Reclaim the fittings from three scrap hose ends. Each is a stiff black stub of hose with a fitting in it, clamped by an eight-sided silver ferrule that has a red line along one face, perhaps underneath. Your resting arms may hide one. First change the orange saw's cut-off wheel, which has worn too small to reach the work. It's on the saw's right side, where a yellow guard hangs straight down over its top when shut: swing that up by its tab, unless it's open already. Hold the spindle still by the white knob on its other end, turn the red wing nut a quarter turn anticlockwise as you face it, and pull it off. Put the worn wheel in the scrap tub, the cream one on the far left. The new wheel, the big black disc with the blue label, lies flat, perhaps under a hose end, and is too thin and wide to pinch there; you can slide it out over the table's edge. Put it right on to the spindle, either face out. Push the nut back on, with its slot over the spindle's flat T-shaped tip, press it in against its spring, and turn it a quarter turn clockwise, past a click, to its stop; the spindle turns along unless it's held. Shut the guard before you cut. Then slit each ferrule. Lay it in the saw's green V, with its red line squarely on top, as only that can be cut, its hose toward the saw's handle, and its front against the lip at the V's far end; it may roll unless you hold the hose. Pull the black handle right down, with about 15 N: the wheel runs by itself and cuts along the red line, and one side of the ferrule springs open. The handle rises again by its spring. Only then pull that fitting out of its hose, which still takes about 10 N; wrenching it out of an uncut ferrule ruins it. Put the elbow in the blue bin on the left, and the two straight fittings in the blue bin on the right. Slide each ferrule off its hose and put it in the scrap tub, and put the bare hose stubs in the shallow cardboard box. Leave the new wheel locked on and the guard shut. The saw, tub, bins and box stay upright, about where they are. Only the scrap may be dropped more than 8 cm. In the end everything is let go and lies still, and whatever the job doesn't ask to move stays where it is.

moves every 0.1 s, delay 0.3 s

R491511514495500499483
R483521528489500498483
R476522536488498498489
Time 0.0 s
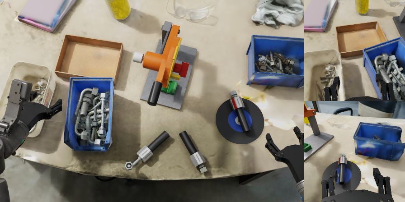C570 R586735312478528594597498523072e573714176 L425739340526558577595497470073e414726214

R476522536489498498500
R477523536488499498500
R476523536488499498500
R476521537489499498500
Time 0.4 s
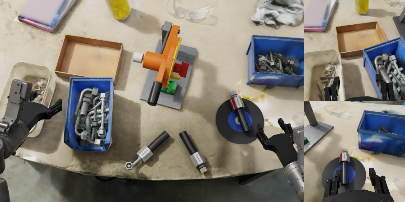C570 R580744322479542588597499524056e577718185 L425739340526558577595497470073e414726214

R477522537488499498500
R486511524493499499500
R495500511
hold
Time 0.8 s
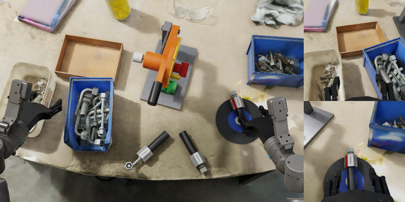C570 R571755335480559579597500524056e580724202 L425739340526558577595497470073e414726214

hold
hold
hold
hold
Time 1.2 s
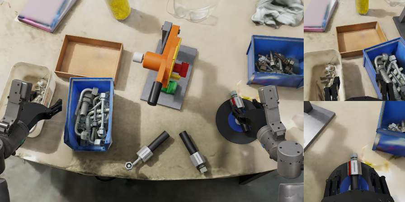C570 R568756340480561576597500525056e580726210 L425739340526558577595497470073e414726214

R499512505
R498521508
R496523508
R497518507
R498512505
R498509505
R498508506
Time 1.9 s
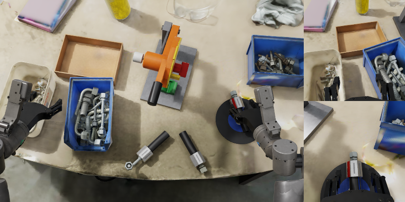C570 R568764342480562576597500525056e579727211 L425739340526558577595497470073e414726214

R498507505
R499506505
R498506505
R498506504
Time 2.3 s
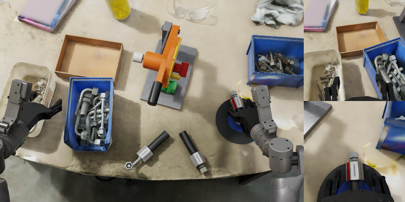C570 R567768344480562576597500525056e579727213 L425739340526558577595497470073e414726214

R498505504
R499503503
R499501502501499500460
R499500501501499500460
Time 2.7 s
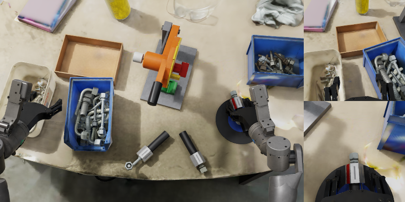C570 R567770346480562576597500525056e578727215 L425739340526558577595497470073e414726214

R500500500500500500460
R500500500500500500465
R500500500500500500465
R500500500500500500465
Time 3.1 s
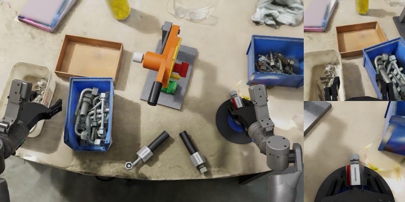C570 R567771346480561576597500526036e578727215 L425739340526558577595497470073e414726214

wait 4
R500478497
R500457495500501500490
R491457510502513500490
R481473522502524500490
R467487528502527502490
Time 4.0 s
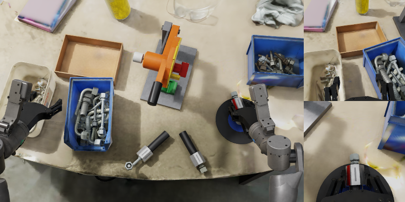C570 R567767345480563575597500525036e576728216 L425739340526558577595497470073e414726214

R468492531502528502490
R466499531501528503490e449493537
R467499531501528503490e484492544
R476510527500524500490
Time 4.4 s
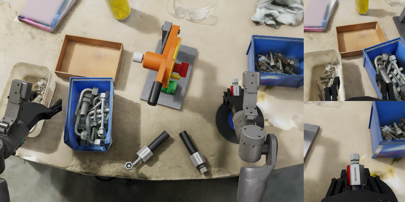C570 R562758353509562578600497491036e556730222 L425739340526558577595497470073e414726214

R479519524500520500490e503490544
R488525516500508499490
R500525509
R503520503
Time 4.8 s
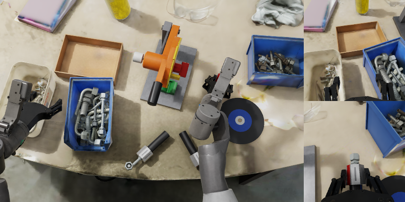C570 R552762362535562571590501456036e545728236 L425739340526558577595497470073e414726214

R501512502e517500506
R500503502501500500518e515500506
R502499502500500499518
R500499501500500500516
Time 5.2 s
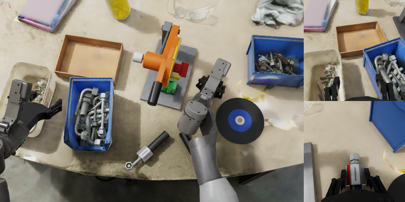C570 R550771365538562569588500452036e547726242 L425739340526558577595497470073e414726214

hold
hold
hold
hold
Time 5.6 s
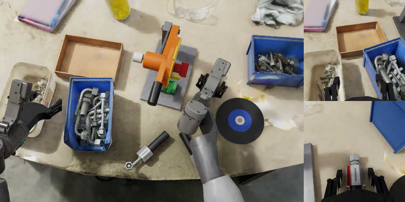C570 R551771366538561569588499452052e550726243 L425739340526558577595497470073e414726214

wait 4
R495479493
R492458486
R482459472498488505491
R475472458495476508491e539511461
R481484446493472506493e554508458
R484488445492470504500
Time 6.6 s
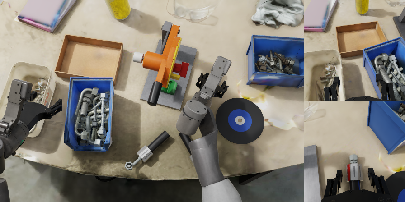C570 R548761362535563570589500455051e551727239 L425739340526558577595497470073e414726214

R485496443491471504500
R489499444491473503500
R488501443489474504500e558483481
R488499444489475504500e571471494
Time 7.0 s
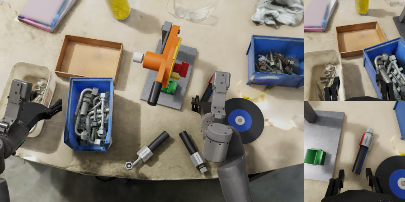C570 R538756341499573568600506495044e569729225 L425739340526558577595497470073e414726214

R489498445489476502500
R486498444488476503500
R493498469493486501500e536473507
R502499493499497498500
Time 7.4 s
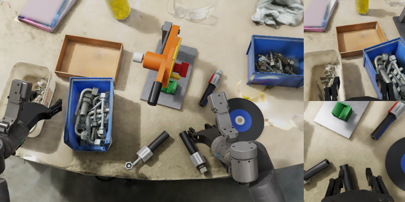C570 R532756317470582549594516530044e591722219 L425739340526558577595497470073e414726214

R500498501
R499498500
hold
hold
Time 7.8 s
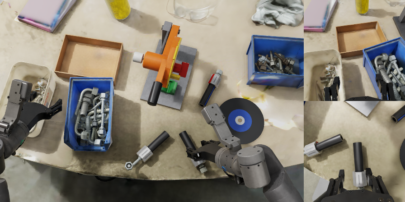C570 R530756306462585537588520543044e605713221 L425739340526558577595497470073e414726214

hold
R498513504500499501500
R498524506
R500528504e513488511
R500522503500499499500e514486514
R502515503
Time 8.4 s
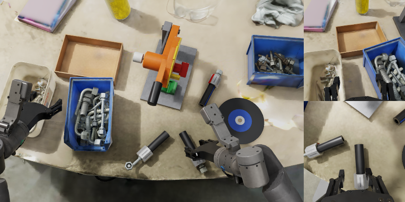C570 R529758307461584537587521544043e605712222 L425739340526558577595497470073e414726214

R501512503
R500511504
R499511503e506492511
R499509503e508491512
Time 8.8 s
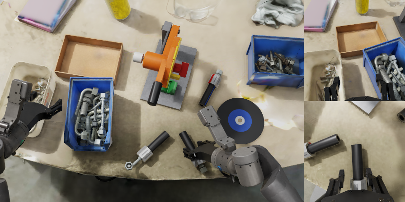C570 R528766308461584537587521545043e609709225 L425739340526558577595497470073e414726214

R502508503
R501508503
R500508503
R500506503
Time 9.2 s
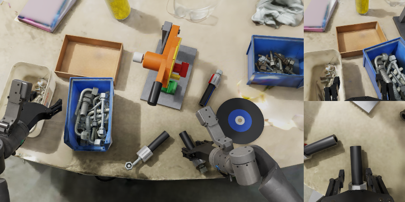C570 R528769309461584536587521545043e610707228 L425739340526558577595497470073e414726214

R500503502500500500460e503496506
R501501501500500500460e504495506
R502501501500500499469
R501501501500500499476
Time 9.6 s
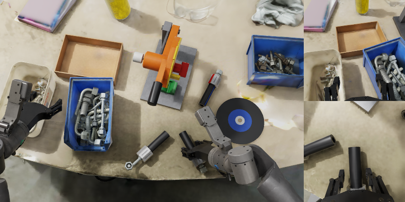C570 R527772310461584536587521545037e610707229 L425739340526558577595497470073e414726214

R501501501500500499476
R501501501500500500476
hold
hold
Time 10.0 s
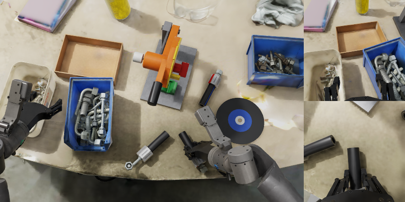C570 R527772310461585536587521545024e611706230 L425739340526558577595497470073e414726214

hold
hold
hold
R503478499
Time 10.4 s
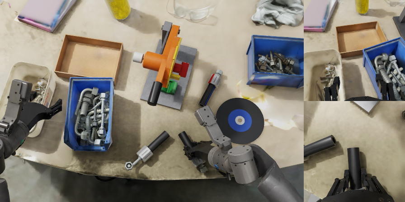C570 R527772310460584536587521545024e611706230 L425739340526558577595497470073e414726214

R505454497
R520456507
R539474515
R554490520e527458500
R557496522e523460500
R558500522
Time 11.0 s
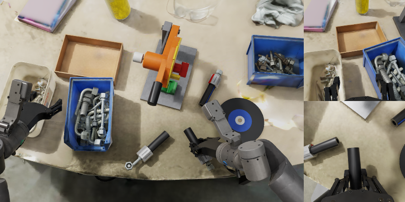C570 R533759311460584536586522545024e615700230 L425739340526558577595497470073e414726214

R556500521
R556499522
R556499521500500499490
R556499521
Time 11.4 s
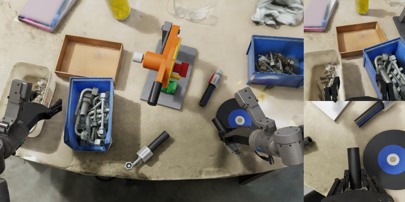C570 R555758319460584536586521546024e623687229 L425739340526558577595497470073e414726214

R556499522
R555499522
R555499522
R544508520
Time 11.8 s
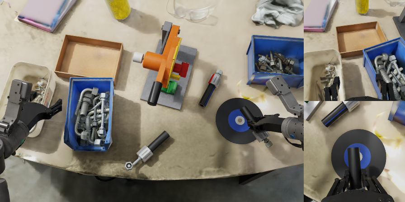C570 R577758327460585535586521547024e625681231 L425739340526558577595497470073e414726214

R533517517
R514526510
R503530507
R496523503
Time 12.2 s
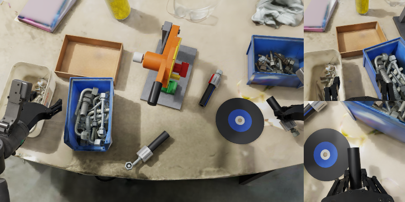C570 R597761335461585536586520546024e624681235 L425739340526558577595497470073e414726214

R497513501
R498504501500499501518
R497501501500499501518e497506500
R498500501500500500516e498505499
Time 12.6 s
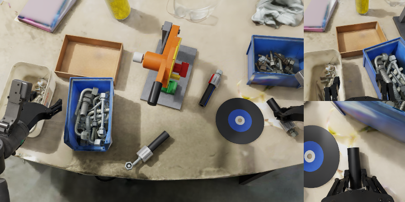C570 R599771338461585536587520546024e621686239 L425739340526558577595497470073e414726214

R497500500
R497500500
R497499500
R497499500
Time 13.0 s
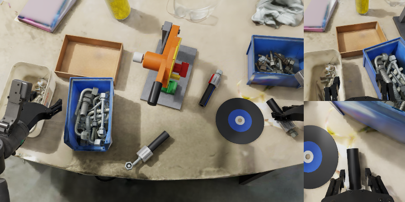C570 R599772338461585536586520546041e621688239 L425739340526558577595497470073e414726214

R497499500
R497499500
R497499500
R499500500
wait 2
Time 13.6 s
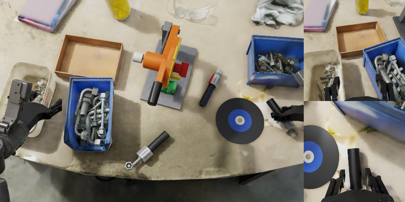C570 R599772338461585535586520546041e621687239 L425739340526558577595497470073e414726214

R502477496
R504453491
R481464493500496505460
R455490494499493509460
R441504495497491511471
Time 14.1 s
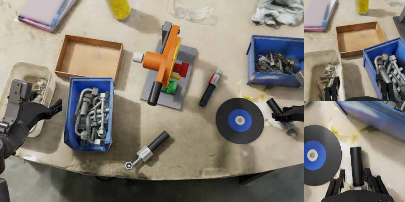C570 R599766336461585535586521546041e622686238 L425739340526558577595497470073e414726214

R442504495497491511491
R443503496497492511500
R444502495497493511500e486522511
R465501498498495507500e490516507
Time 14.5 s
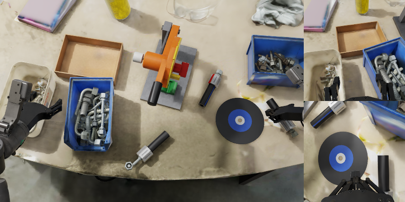C570 R583761334448580529579532553000e622685238 L425739340526558577595497470073e414726214

R488500500500498503500
hold
hold
hold
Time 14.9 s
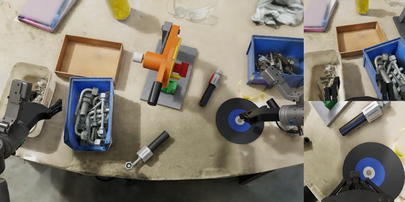C570 R565761332436574521569543558000e618692241 L425739340526558577595497470073e414726214

hold
R501510501
R501518502
R500521501
R499517501
R499512501
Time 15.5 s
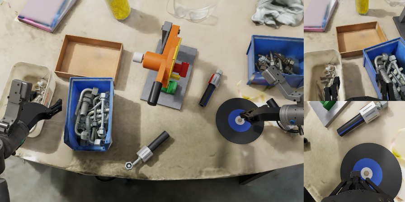C570 R566763333436574522570542558000e617692242 L425739340526558577595497470073e414726214

R499509501
R500508500
R499508500
R499508500
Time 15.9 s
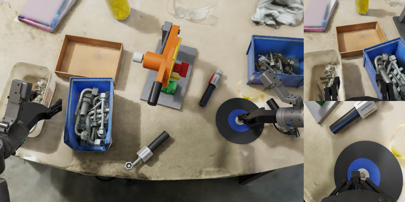C570 R566770333436574522570543558000e615695243 L425739340526558577595497470073e414726214

R499508500
R499507500
R499504500
R499502500
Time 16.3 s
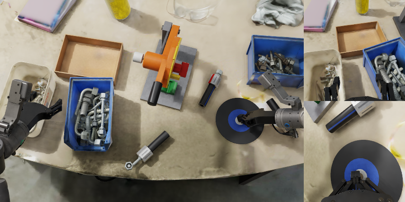C570 R566773333436574522570543558000e614696244 L425739340526558577595497470073e414726214

hold
hold
hold
hold
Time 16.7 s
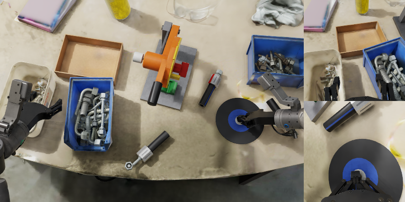C570 R566774333436574522570543558000e614696244 L425739340526558577595497470073e414726214

R499501500
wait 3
R500507500
R500509500
R495507494
R490507488
R484507482
R481507479
R479507477
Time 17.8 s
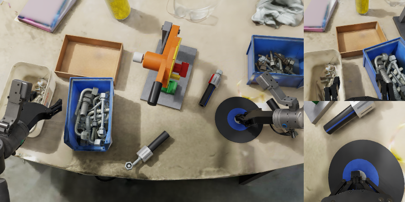C570 R565774334436573523569542558000e613697244 L425739340526558577595497470073e414726214

R478505476
R477504475
R478504476
R478503477
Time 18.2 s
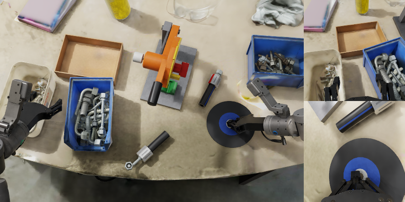C570 R557774328436573523570542558000e615698239 L425739340526558577595497470073e414726214

R477503478
R477503478
R477503478e496509486
R476503477e495510486
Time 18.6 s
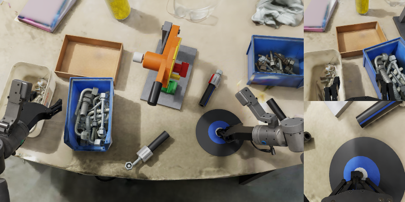C570 R549774321436574523570542558000e615699234 L425739340526558577595497470073e414726214

R476503478
R476503478
R477503478
R477505478
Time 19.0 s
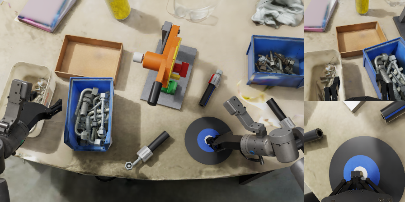C570 R540774314437574523570542558000e614702229 L425739340526558577595497470073e414726214

R477504478
R476504477
R476505477
R477505477
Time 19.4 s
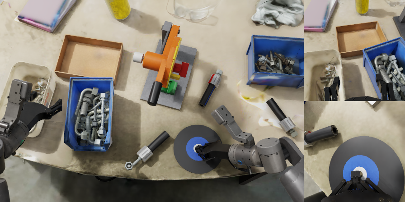C570 R531774308436574523570542558000e613705226 L425739340526558577595497470073e414726214

R479504478e493508490
R480505478497499500500
R489504485
R490503487
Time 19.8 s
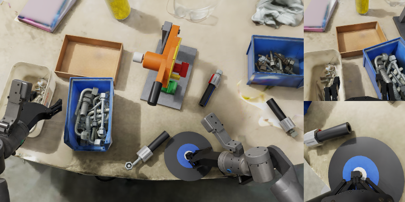C570 R523774302436574524570542558000e611707223 L425739340526558577595497470073e414726214

R490503486
R492502488
R493503490
R493502490
